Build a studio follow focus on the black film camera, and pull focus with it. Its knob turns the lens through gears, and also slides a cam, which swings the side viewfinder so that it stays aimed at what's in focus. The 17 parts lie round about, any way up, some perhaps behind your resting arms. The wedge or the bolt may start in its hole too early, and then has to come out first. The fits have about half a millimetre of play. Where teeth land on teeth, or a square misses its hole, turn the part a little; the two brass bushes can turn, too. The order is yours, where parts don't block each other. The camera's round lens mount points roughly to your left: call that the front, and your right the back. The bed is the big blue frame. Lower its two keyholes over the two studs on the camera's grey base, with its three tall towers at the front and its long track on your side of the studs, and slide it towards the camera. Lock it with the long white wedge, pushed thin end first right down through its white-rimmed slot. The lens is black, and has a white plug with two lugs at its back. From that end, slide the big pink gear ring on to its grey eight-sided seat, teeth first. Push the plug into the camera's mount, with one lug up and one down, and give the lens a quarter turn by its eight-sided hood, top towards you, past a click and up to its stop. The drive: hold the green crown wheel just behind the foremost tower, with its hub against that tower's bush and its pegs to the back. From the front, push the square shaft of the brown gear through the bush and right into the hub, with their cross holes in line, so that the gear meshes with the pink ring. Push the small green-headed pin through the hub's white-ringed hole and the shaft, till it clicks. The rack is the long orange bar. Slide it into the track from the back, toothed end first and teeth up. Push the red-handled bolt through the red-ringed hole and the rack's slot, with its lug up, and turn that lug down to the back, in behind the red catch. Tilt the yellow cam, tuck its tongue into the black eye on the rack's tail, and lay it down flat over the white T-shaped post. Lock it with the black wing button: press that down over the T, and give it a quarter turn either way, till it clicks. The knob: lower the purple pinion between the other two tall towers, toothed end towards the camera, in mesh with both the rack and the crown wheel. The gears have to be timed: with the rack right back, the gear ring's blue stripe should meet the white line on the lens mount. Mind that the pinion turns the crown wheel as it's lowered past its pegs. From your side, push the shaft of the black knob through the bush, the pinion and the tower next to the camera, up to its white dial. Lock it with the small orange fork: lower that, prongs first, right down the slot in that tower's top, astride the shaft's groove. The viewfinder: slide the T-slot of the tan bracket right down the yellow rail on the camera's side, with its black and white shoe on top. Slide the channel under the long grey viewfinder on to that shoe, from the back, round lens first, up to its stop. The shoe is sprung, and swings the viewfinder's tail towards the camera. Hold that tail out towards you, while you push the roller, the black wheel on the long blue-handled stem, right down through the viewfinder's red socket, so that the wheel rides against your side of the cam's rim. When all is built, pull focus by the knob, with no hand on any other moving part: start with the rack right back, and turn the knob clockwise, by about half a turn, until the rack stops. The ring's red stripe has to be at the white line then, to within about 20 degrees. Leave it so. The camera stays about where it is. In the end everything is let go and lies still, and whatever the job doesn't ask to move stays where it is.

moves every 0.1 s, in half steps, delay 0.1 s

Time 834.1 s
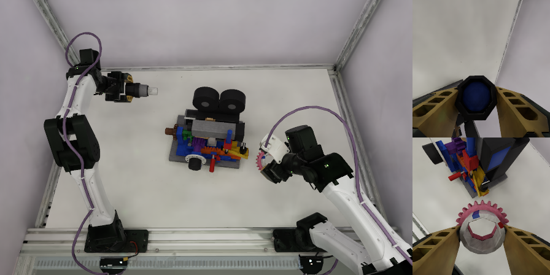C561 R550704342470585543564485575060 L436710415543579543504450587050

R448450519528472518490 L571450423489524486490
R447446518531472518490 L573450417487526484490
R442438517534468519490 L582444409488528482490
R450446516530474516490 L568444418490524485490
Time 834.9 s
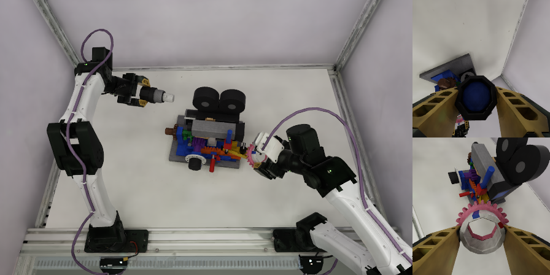C561 R541695344453573550551475583060 L454701402559576528517454587050

R454444506530472516490 L560456401485524484490
R453438504533472517490 L559456397482524483490
R449430502536468519490 L566450385480526480490
R454438503533474517490 L555456397482522483490
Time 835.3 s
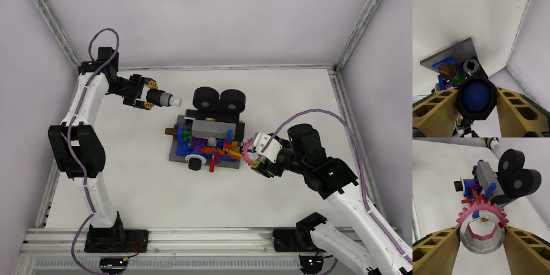C561 R537690344446567552544470585060 L461696394565573520523455586050

R455434501533474517490 L553456394481522481490
R455432496535472518490 L552456390478522481490
R453424494539470520490 L559454378477526479490
R459432496535474518490 L549458392479522483490
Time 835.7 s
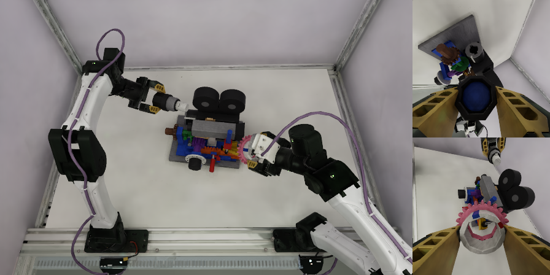C561 R533685343439559553538464585060 L469691386571569512529456585050

R463434498534476516490 L542458403484518482490
R463436498536476515490 L537458414488516482490
R463432498539476515490 L543456415490518480490
R462426496541474516490 L549452413491520479490
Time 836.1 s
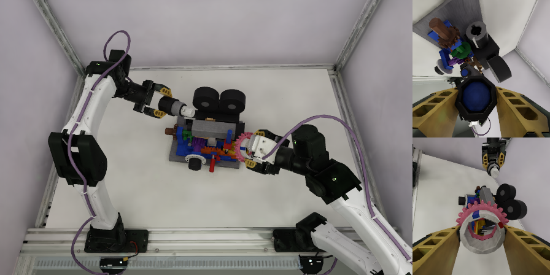C561 R530680342433551553533456584060 L474687379576565505533456583050

R462436501542476513490 L554464415493520478490
R460446505543476510490 L555480416493520478490
R461454506544478509490 L557490422496520479490
R461462506543478508490 L557490434500520478490
